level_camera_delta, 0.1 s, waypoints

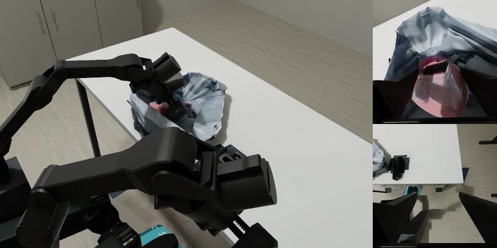R 80 503 339, 42 85 33, 59 2 -81, 86. L -40 669 917, 43 76 48, 49 26 -83, 86. Camera 742, 0 64 77, 100 0 0

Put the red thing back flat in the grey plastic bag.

R500500501501502500500 L500503498500500501500
